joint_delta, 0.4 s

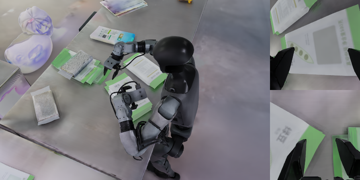R joints -82 -37 46 29 13 26 68, 376 -34 99, 16 56 -81, 99 -6 16, 45. L joints -36 65 -15 -38 -11 2 -77, 186 54 128, -2 -68 -74, -62 59 -52, 81. Camera -53 554 950, 25 -53 -81, -91 -42 0

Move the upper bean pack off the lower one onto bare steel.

R516469508401487543456501 L368512414588460525480501
